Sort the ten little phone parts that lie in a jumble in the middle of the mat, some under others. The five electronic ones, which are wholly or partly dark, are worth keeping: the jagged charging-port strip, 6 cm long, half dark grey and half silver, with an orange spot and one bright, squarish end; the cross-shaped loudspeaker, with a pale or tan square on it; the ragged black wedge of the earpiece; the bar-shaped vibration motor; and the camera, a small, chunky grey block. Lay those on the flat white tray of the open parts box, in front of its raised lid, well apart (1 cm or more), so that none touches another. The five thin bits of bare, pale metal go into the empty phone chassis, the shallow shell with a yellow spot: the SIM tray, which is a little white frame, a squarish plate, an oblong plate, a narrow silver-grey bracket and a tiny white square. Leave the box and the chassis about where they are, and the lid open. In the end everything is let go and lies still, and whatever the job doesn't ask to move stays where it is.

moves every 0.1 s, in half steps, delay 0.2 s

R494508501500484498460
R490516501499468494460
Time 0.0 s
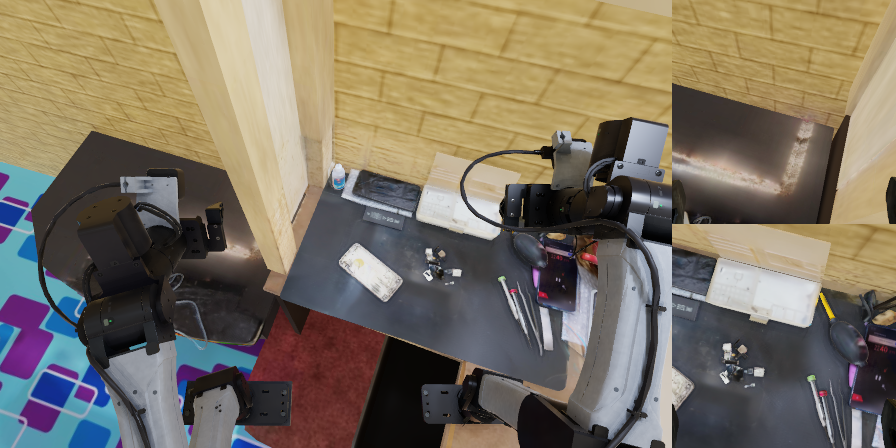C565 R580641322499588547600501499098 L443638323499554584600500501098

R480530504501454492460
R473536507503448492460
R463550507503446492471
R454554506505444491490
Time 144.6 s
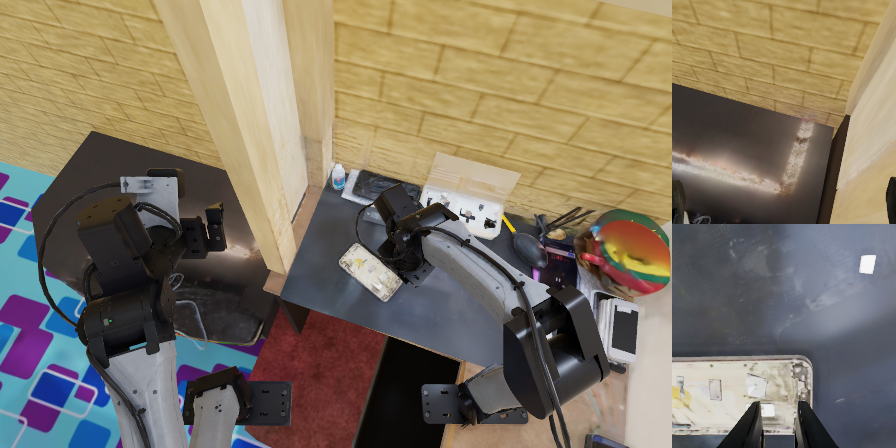C565 R538700317498600507573506432017 L443639323499554584600500501098

R567492522506492501500
R554496514504494500500
R541506509504492500500
R533510510506494501500
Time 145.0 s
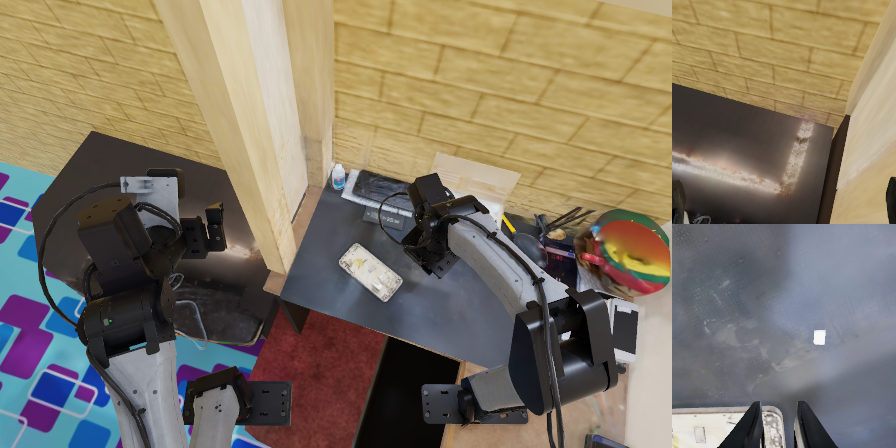C565 R547700320498600507572506431017 L443639323499554584600500501098

R529510507504496500500
R518512502500494500500
R510516501498494500500
R510520499498494498500
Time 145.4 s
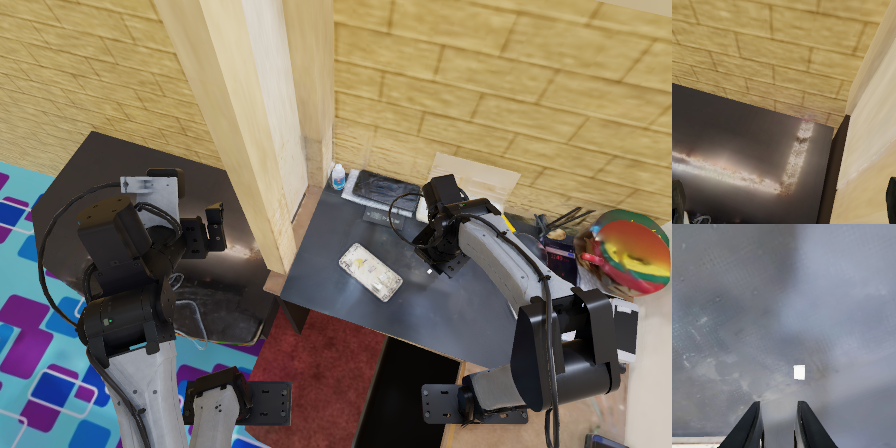C565 R552702321498600508573507432017 L443639323499554584600500501098

R510524497496496498500
R510516497496496498500
R508516499496496498500
R508516499
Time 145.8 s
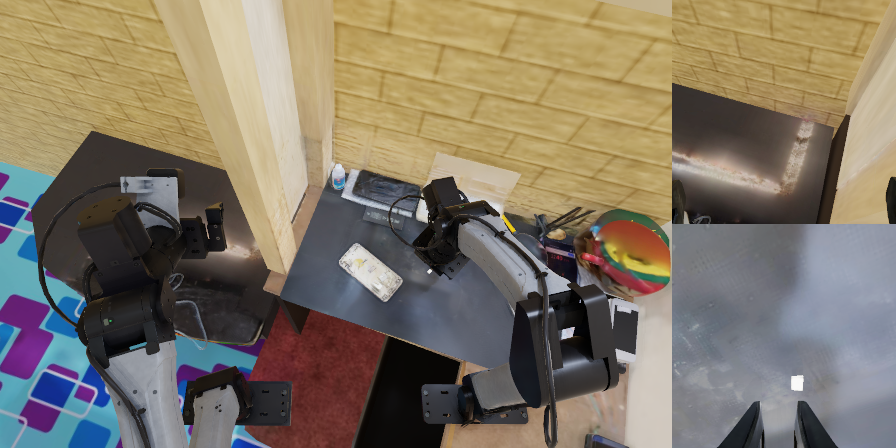C565 R552705321499600507573506432017 L443639323499554584600500501098

R508516499496496500500
R507514495
R504512498496498500500
R502510498
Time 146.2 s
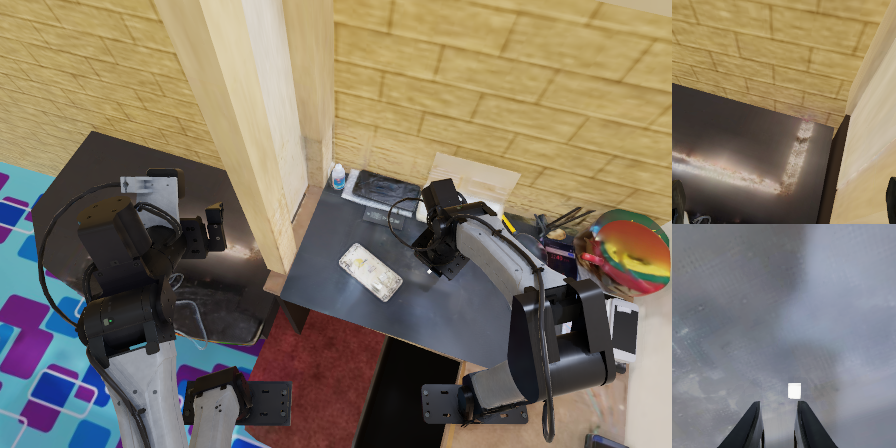C565 R553707321499600506574505432017 L443639323499554584600500501098

R502508500
R502504500
R502504500
R502504500
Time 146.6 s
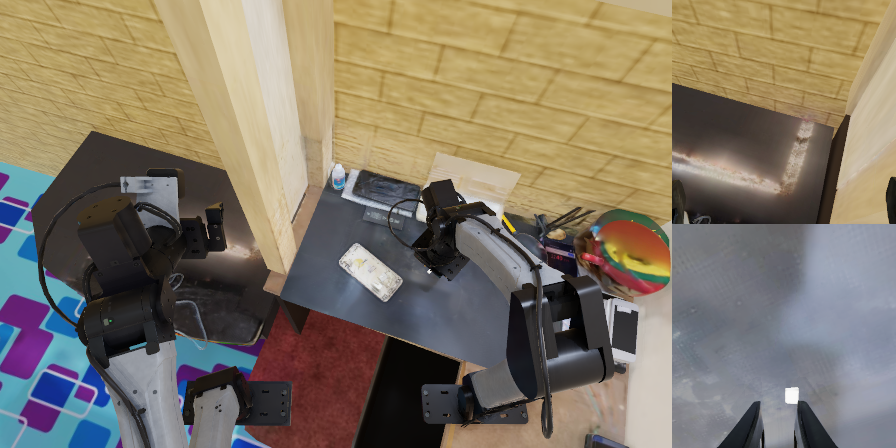C565 R553708320499600505574504432017 L443639323499554584600500501098

R502504500
R502504500
R502504500
R502504500
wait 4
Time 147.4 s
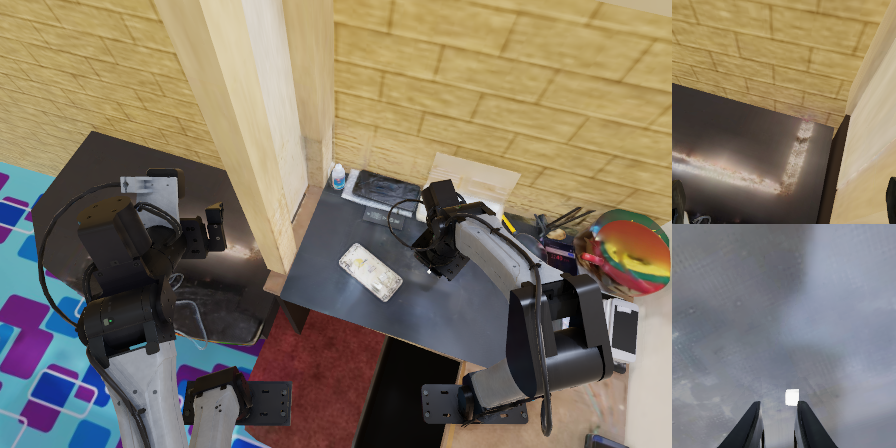C565 R553708320499600505574504433017 L443639323499554584600500501098

hold
hold
hold
R502506498496500498500
R501512494494500499500
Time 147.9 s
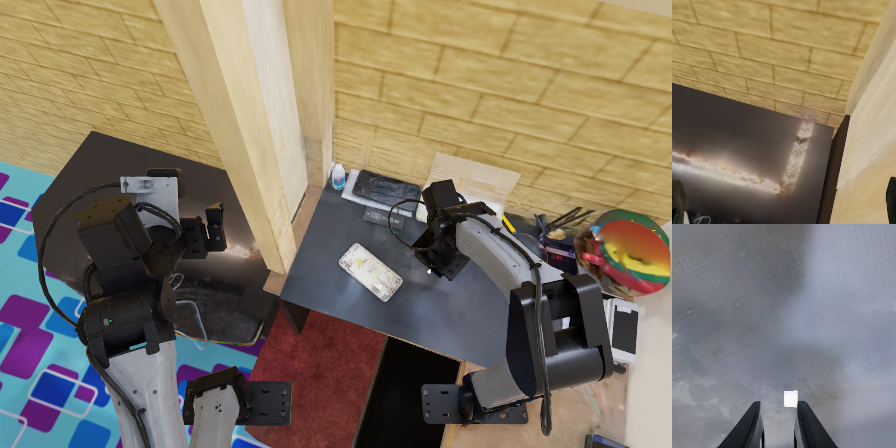C565 R553708320499600504574504433017 L443639323499554584600500501098

R501514494494500499500
R502512496494500499500
R501514494494500499500
R502510496
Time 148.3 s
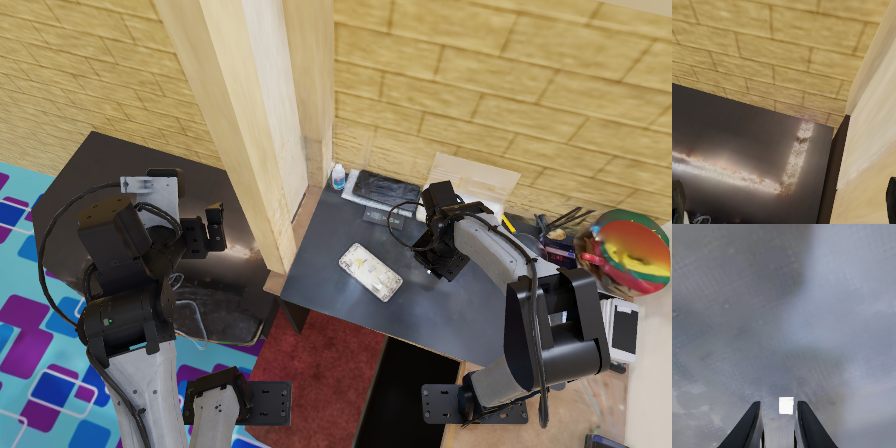C565 R553710320499600502574502433017 L443639323499554584600500501098

R502506496496500498500
R502506498
R502506498
R500504498
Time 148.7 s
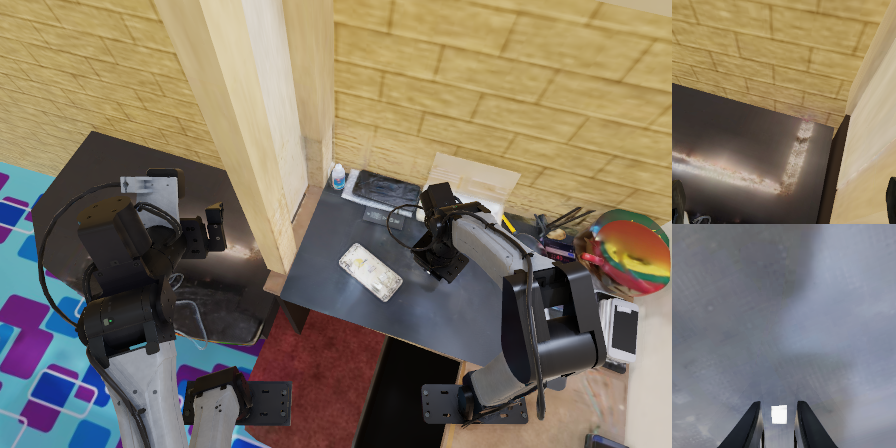C565 R553712319500600499574499433017 L443639323499554584600500501098

R502504498
R502504498
R500504498
R502504498
R502504498
R500504498
R502504498498500498495
R502504498498500498495
R502504498498500498493
R503504496498500498494
R503504496498500496495
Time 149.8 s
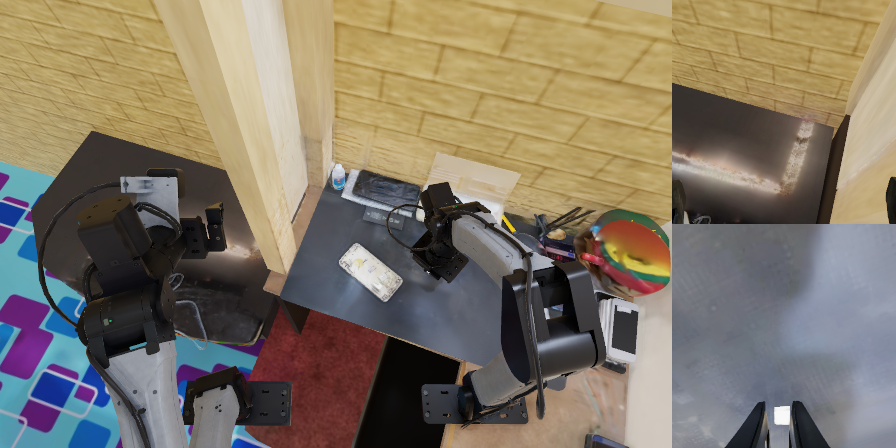C565 R553712319499600499574500433011 L443639323499554584600500501098

R503504496498500496495
R503504496
R503504496
R503504496
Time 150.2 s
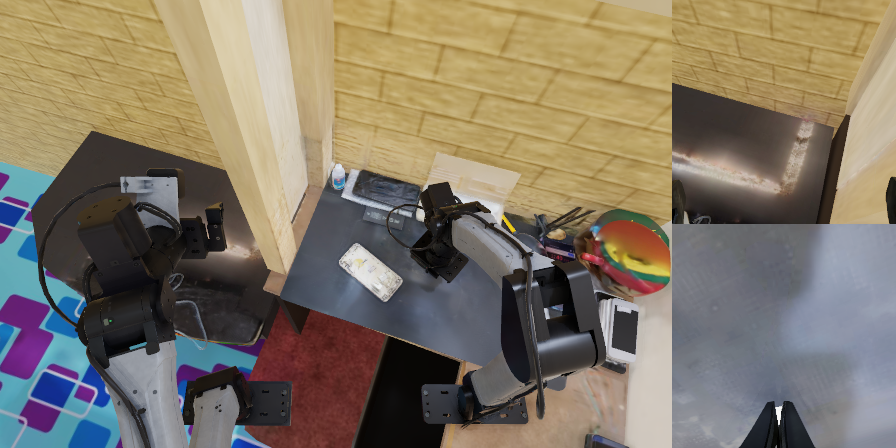C565 R553712319499600499574500433005 L443639323499554584600500501098

R503504496498500496506
R503504496
R503504496
R503504496
R503504496
R504504498
R504504498
R504504498
R501474508510500501500
R498442518525500503500
R478426517520500502500
R459416513516500500500
R433434514510502501500
R416444522512504503500
R414456521510508503500
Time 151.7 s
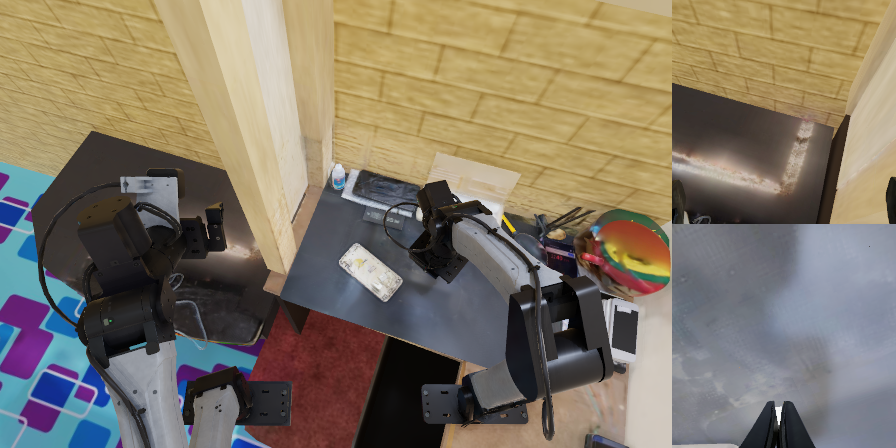C565 R549705318500600501577501436005 L443639323499554584600500501098

R413470515506510501500
R413478513504510502500
R413480511504510502500
R411484511504510502500
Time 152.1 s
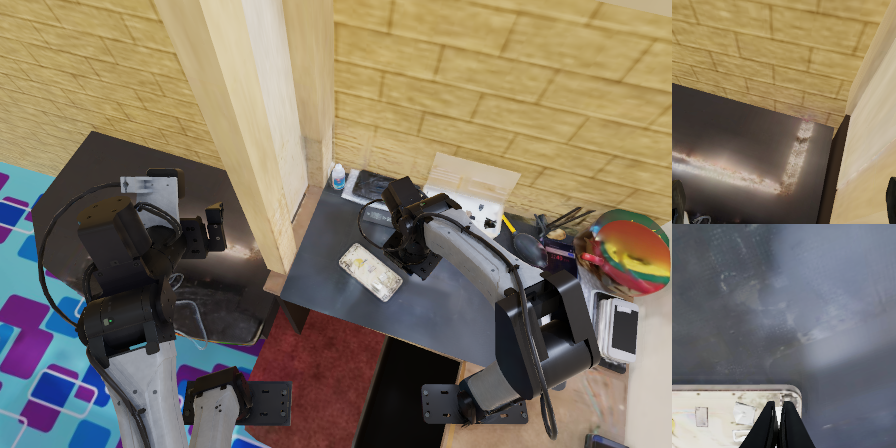C565 R537702318500600501578501437005 L443639323499554584600500501098

R411490511504510502500
R425490511504510502500
R439496511504510503500
R449500512504510503500
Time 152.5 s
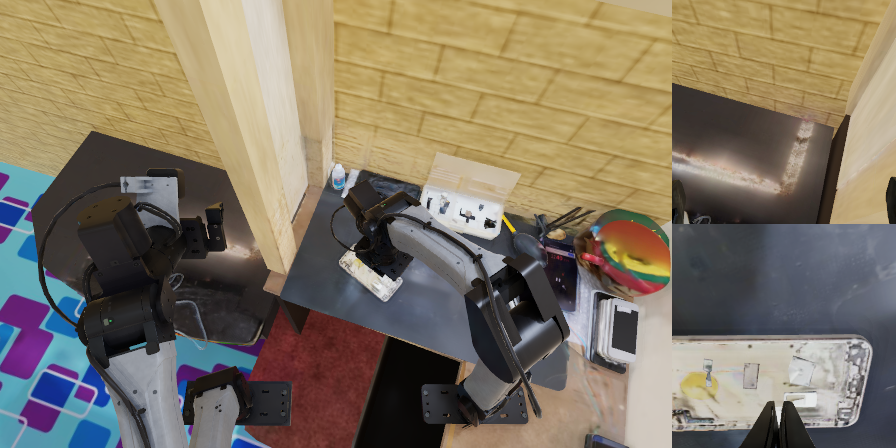C565 R523704317501600499578498437005 L443639323499554584600500501098

R453502512504508503500
R461502513505508505500
R470500516507506507500
R474498515507506507500
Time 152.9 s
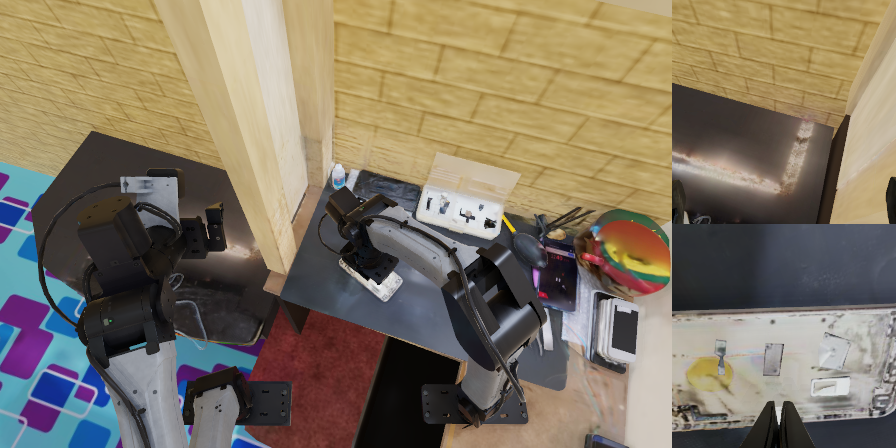C565 R518708315504600496576494435005 L443639323499554584600500501098

R477500511507506505500
R481502506505504505500
R484506504504504503500
R492504503
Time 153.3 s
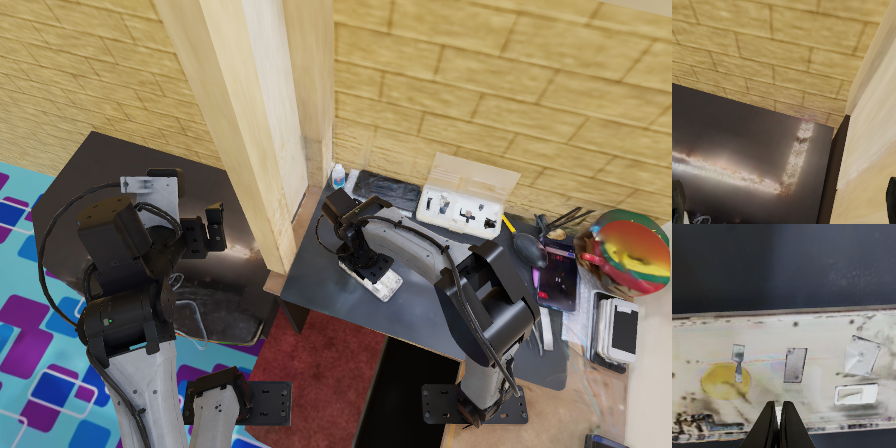C565 R516710317502600498575497434005 L443639323499554584600500501098

R496506500
R496500502
R496498502
R496496502
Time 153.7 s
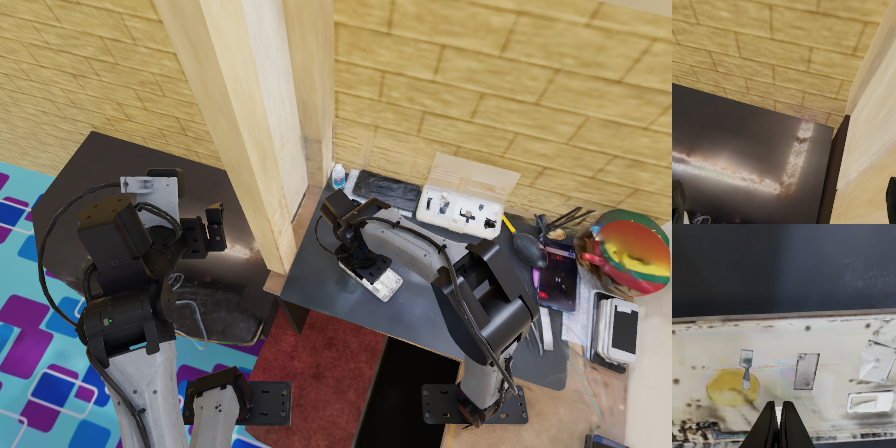C565 R515711317502600498575498434005 L443639323499554584600500501098

R494496501
R494496503
R494496503
R494496503
R494496503
R494496503
R496496502
R496496500
R496496500
R496496500
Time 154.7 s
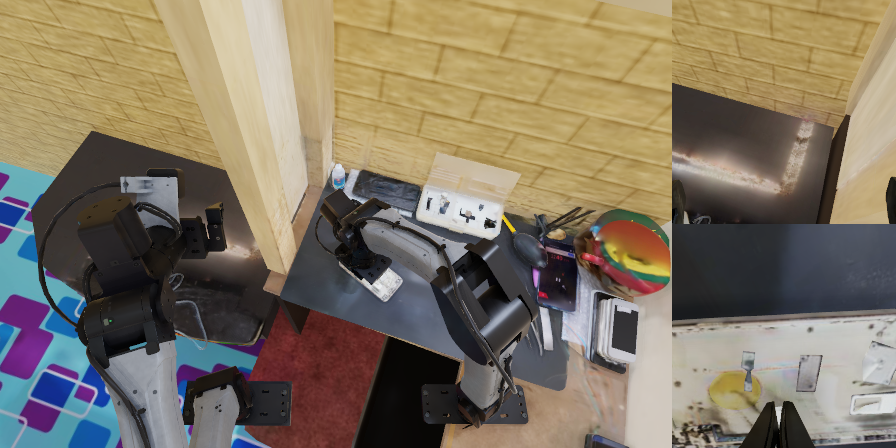C565 R515711317502600499574498433005 L443639323499554584600500501098

R496496500
R496496500
R496496500
R498496500
R498496500
R498496502
R498496500
R498496500
R498496500
R500496502
R500496502
R500496502
R498494502500498502514
R498494502502498502509
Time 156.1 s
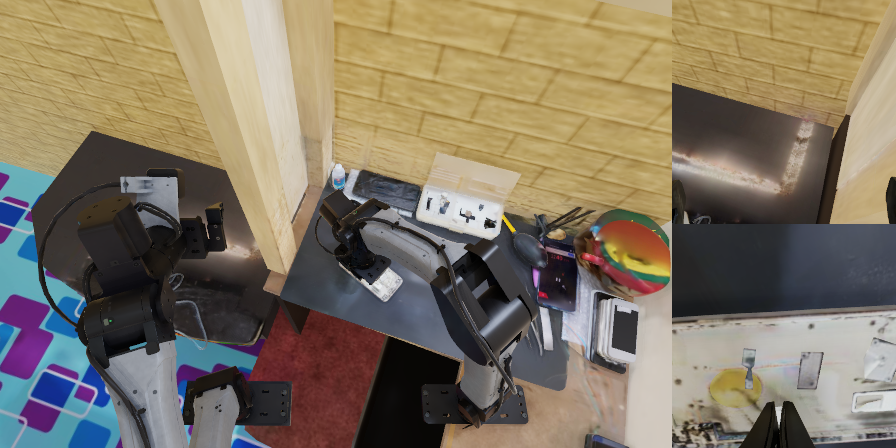C565 R515711317501600499574498433005 L443639323499554584600500501098

R498492502
R498488502
R495466507509498507500
R492444513516498512500
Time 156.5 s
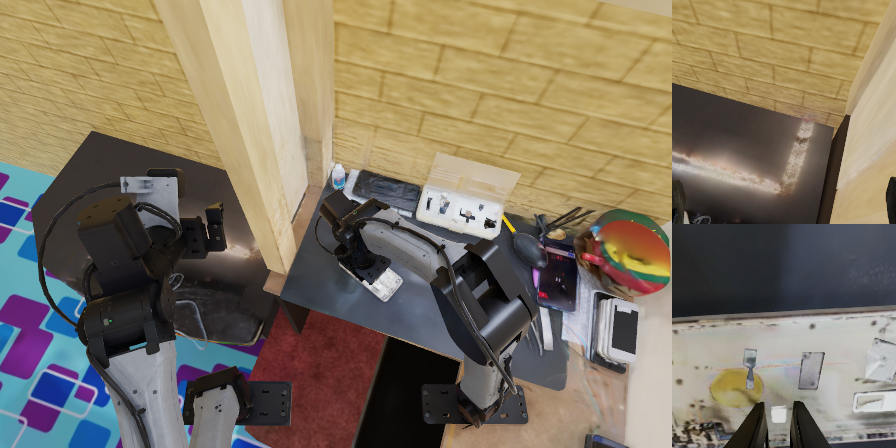C565 R515711317501600499574498433014 L443639323499554584600500501098

R488418516522498517500
R488404516525498521500
R492408513524498519500
R493418509520498518500
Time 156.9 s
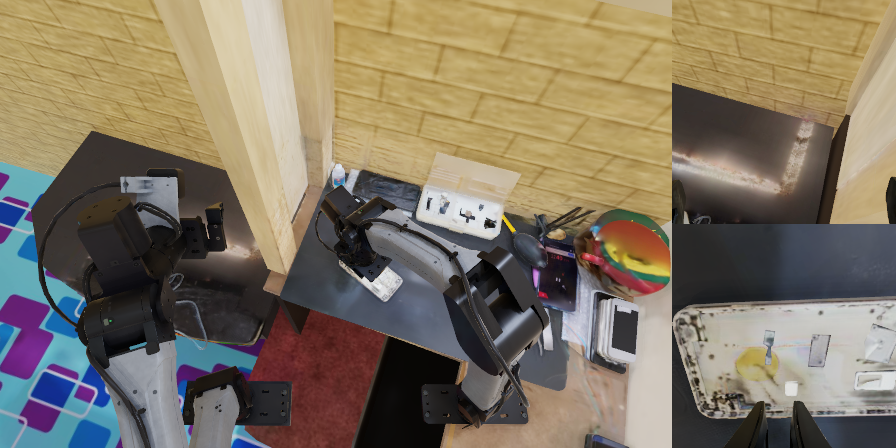C565 R514704319496600505574507433014 L443639323499554584600500501098

R497436506516498514500
R498446504513498510500
R498462502509498507500
R500474502507498505500
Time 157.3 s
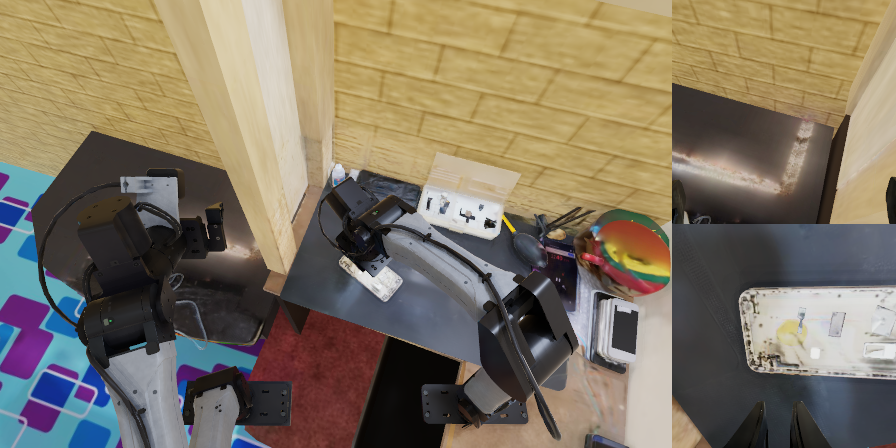C565 R512693320488598516573520435014 L443639323499554584600500501098

R500480502504498503500
R500480502504498503500
R500480502504498503500
R500480502504498503500
R500480502504498503500
R500480502504498503500
R500482502
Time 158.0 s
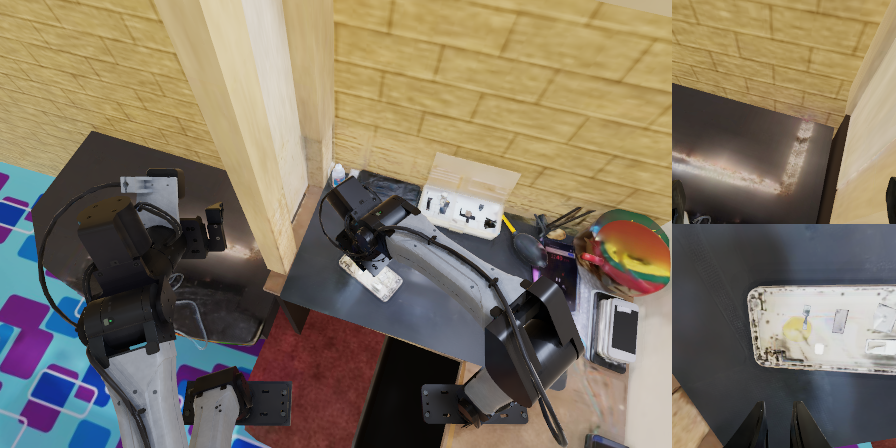C565 R512692321487598517573521435014 L443639323499554584600500501098

R500488502
R500494500
hold
hold
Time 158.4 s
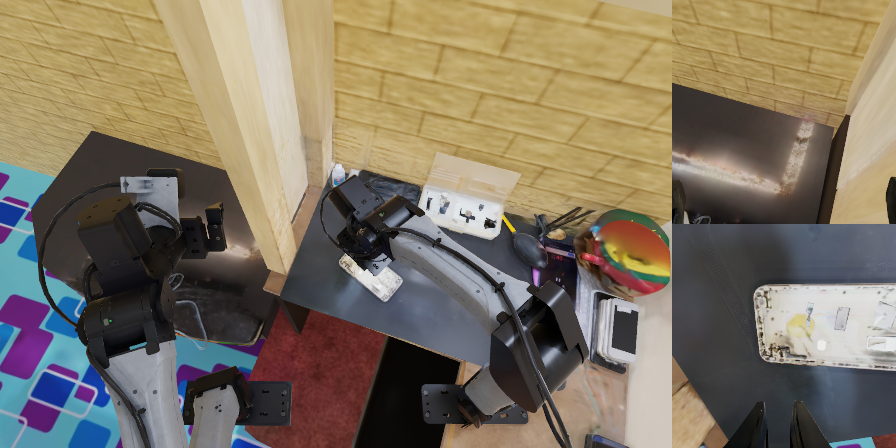C565 R512690321486597518573523435014 L443639323499554584600500501098

hold
hold
hold
hold
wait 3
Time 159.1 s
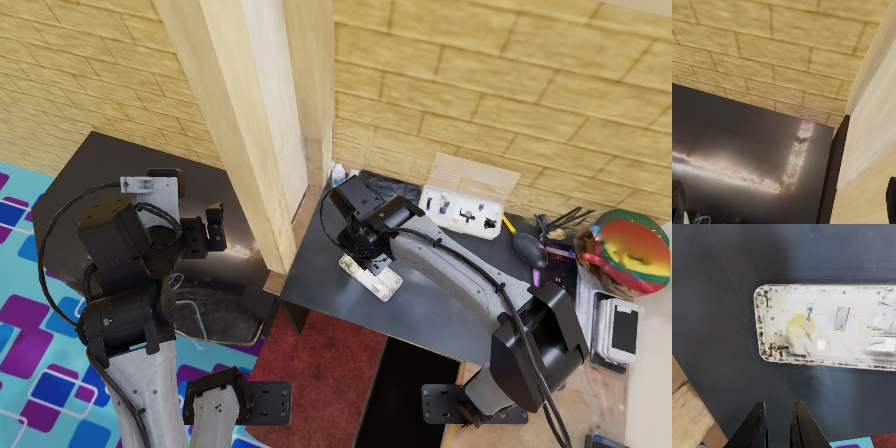C565 R512690320486597518573523436014 L443639323499554584600500501098

hold
hold
hold
hold
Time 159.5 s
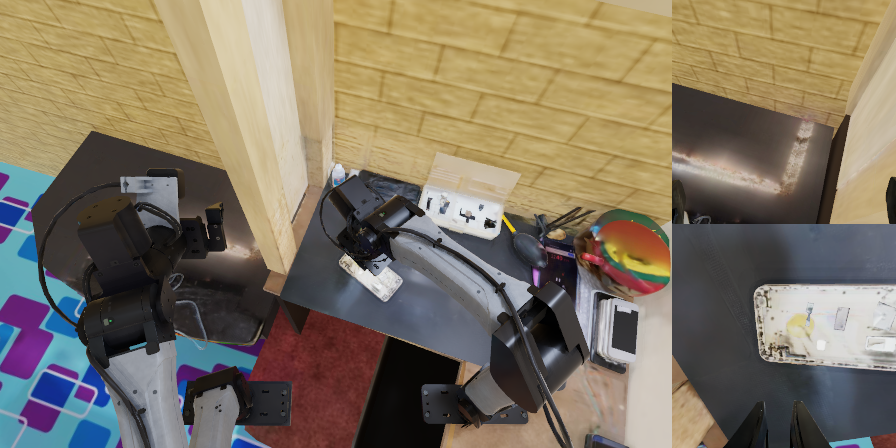C565 R512690320486597518573523436014 L443639323499554584600500501098

hold
hold
hold
hold
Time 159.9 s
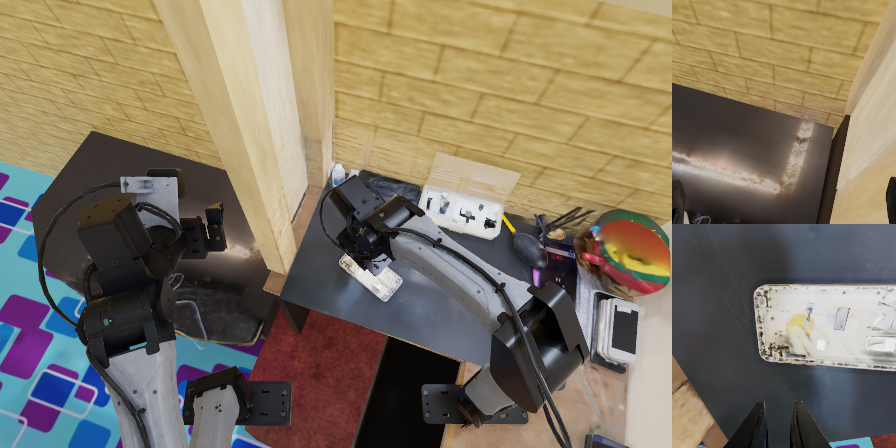C565 R512690320486597518573523436014 L443639323499554584600500501098

hold
hold
hold
hold
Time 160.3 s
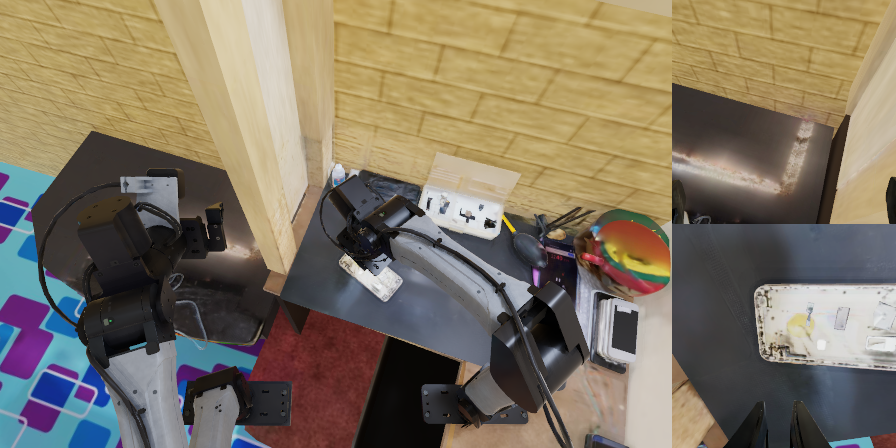C565 R512690320486597518573523436014 L443639323499554584600500501098

done
